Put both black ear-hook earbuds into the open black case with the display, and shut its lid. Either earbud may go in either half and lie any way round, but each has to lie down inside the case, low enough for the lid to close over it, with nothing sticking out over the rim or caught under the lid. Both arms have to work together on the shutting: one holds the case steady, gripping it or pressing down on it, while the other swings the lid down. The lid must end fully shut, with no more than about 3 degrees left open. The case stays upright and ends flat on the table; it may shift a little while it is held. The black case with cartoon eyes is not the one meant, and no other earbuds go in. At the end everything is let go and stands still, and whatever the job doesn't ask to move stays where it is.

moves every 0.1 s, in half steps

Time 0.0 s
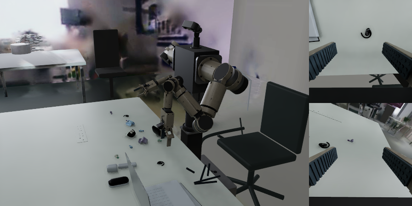C520 R458683806412536470458470586077e590646848 L514680587496600502467497594077e562644576

R499500497500496500460 L500504500499502502460
R499500497500494500460 L499506502499502502460
R496500492499482502469 L501518504499506504469e527496474
R495500485499470502488 L500528506497510508488e540500468
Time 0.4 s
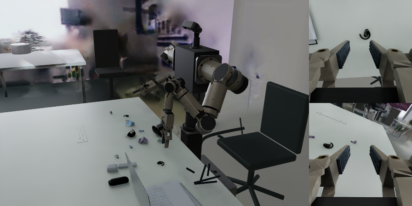C520 R458683804415535460449470581037e584645859 L514683588493600501470497595037e565646574

R490500479500454500500e403474643 L505540504494514511500
R489500472500438500500 L503552510494518515500
R488502470504432499500 L504552512495518513500
R484502469507432498500 L505546515494516515500
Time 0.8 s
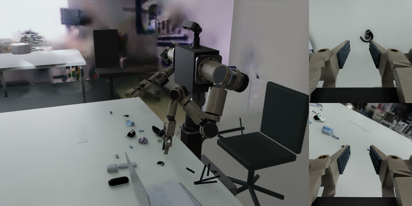C520 R456683797444536425417472548036e554637887 L512692587483598497484500599036e569658587

R482502468510438495500 L504540523498512516500e446588781
R479502469513444494500 L527552531502510507500e471544724
R480504473515456495500 L526542529504508501500e489516634
R479504477515466495500 L508518518
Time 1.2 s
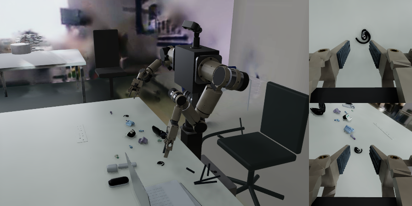C520 R453685790480546413404475509036e520629893 L514699591476597498491500600036e564668622

R482506474515468493500 L501506503
R478506473518472492500
R473512463525472490500
R470520455529470489500 Le494496515
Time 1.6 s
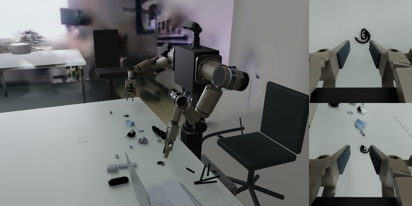C520 R450689782505561421403486482036e498631883 L514699591476597498491500600036e564668623

R464530446531474490500 Le494496515
R463540438534480489500
R471532451524488492500
R481524465512494496500
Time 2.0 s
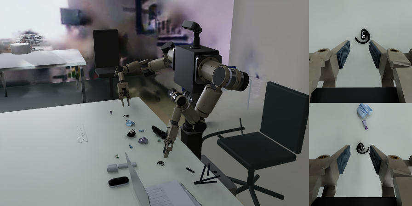C520 R444697772520575437405498468036e477633864 L514699591476597498491500600036e563668624

R490516481508498496500
R495508492
R497504497e500512489
Re502512494
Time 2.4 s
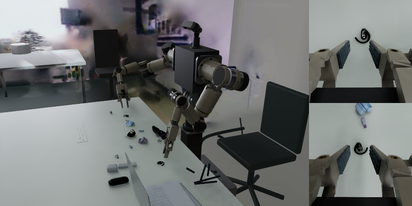C520 R443698770521576439405500468036e475634860 L514699591476597498491500600036e563668625

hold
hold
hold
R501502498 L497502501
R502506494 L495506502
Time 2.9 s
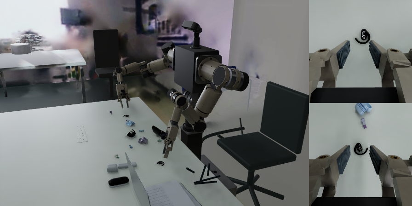C520 R443699769521576439405500468036e475635859 L514700591476597498491500600036e563668625

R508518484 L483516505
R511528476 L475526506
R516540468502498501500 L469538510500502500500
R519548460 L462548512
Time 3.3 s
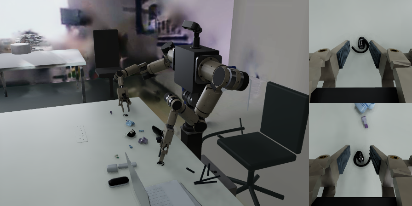C520 R445706763521577439406500467036e475638856 L507706592475597498491500600036e564669626

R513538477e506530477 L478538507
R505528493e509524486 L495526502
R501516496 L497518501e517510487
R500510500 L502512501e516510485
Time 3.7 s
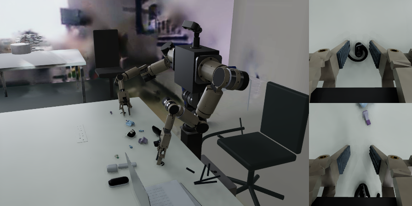C520 R446711761521577440406500467036e476642853 L505712593476597498492500600036e567670626

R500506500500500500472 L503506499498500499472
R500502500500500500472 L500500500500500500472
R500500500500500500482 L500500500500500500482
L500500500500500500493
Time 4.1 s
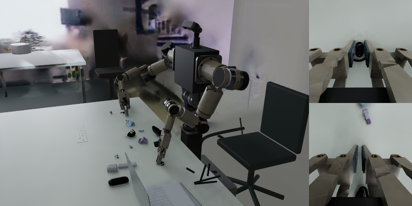C520 R446712761521577440406500467007e476642853 L505712593476597498492500600016e567670625

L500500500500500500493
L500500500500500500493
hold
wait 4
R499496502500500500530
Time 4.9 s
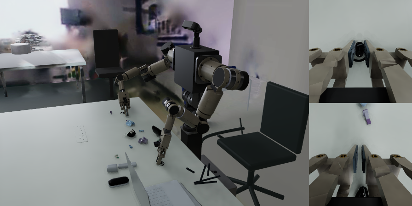C520 R447712761521577440406500467012e476642853 L505712593476597498492500600016e567670625

R499492504500500500530
R493480512500500500520
R491470520
R477466545506494502500
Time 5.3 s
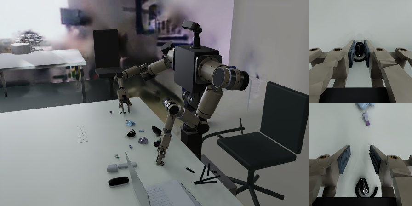C520 R445707766522578441406500466036e475640855 L505712593476597498492500600016e567670625

R464464570509490503500
R458470578511488506500
R458478580512488507500
R468484559509492505500
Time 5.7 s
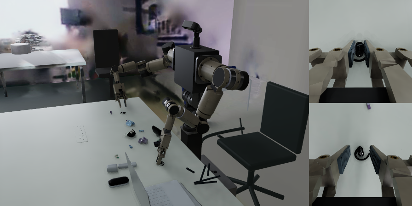C520 R437701782524583450410500457036e472633856 L505712593476597498492500600016e567670625

R479490539507494505500e494498493
R487494523e497506490
R493496506
R497500503
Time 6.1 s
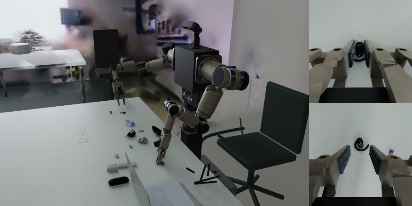C520 R434700787523585452410500456036e471633856 L505712593476597498492500600016e567670625

R499500502
hold
hold
R501502496
R503504492
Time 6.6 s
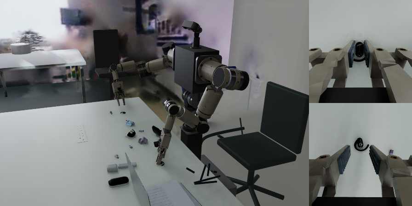C520 R434700786523585452410500456036e471633855 L505712593476597498492500600016e567670625

R508514484
R513524475
R519534465
R522542457501498498500
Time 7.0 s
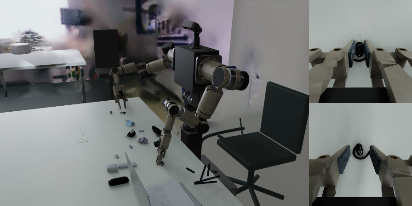C520 R437707780524585452411500455036e472636853 L505712593476597498492500600016e567670625

R515534476e504528478
R507526494e507522488
R502516494
R501510498
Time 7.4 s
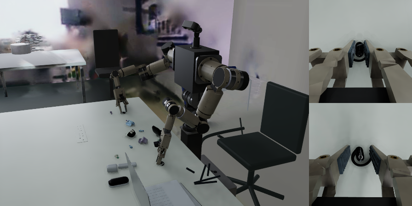C520 R439712777524585452411500455036e472640850 L505712593476597498492500600016e567670625

R500506500500500500472
R500502500500500500472
R500500500500500500483
R502500501500500500493
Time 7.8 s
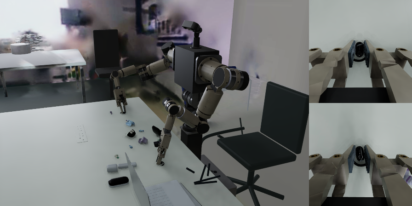C520 R439712777524585452411500455016e472640850 L505712593476597498492500600016e567670625

R502500501500500500493
R499500502502500501493
hold
hold
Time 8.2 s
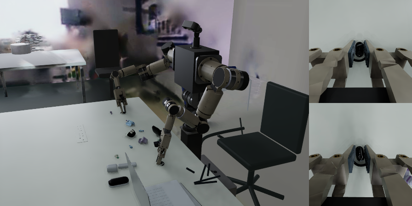C520 R439712777524585453411500455016e472640850 L505712593476597498492500600016e567670625

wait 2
R500496500 L500496500
R500492500 L500492500
R501478498 L499478502
R501464496 L497464503500504500490
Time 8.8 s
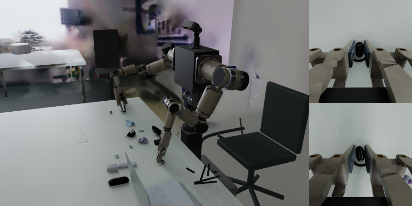C520 R439708777524585453411501455016e472639851 L505709594476597498492500600016e565669624

R517454476500506500490 L484450522500526500490
R533446457500512500490 L473440539498546499490e463476467
R545448440499514502490 L468444548498556499490e463472463
R554452428499516502490e506514496 L466450552498564499490
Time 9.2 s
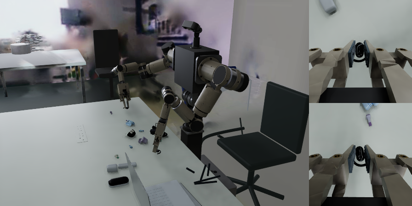C520 R447697766519585451407500464016e472637853 L499697603478597507530500595015e557664619

R557462427500516500490e502520484 L472462554498564499490
R559470421498518499490 L480472554498564499490
R558478423497518501490 L486480557498564499490
R557484425499516502490 L488486555498562499490e483480470
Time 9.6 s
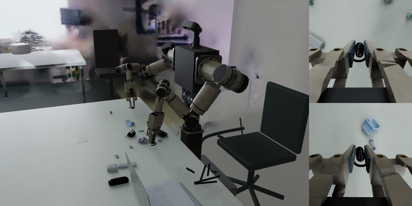C520 R460691749511585448402500479016e472641847 L495691616485598516573500568015e551658615

R559490426500516500490 L493492555498564499490e485480467
R557492425500518500490e496524437 L495496554498564499490
R557494425500518500490e500530425 L498498557498564499490
R561496422498516499490 L502500558498564499490
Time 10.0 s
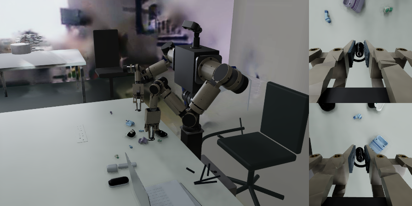C520 R473690732504585447400500494016e471645833 L495690629495598520597500523015e547654611

R563500421500518500490 L506500564498564499490e480476486
R564502417500518500490 L512500571497564501490e479474488
R568506414499518502490e529528391 L521502571496564501490
R568510412499518502490e544532386 L524502579496564499490
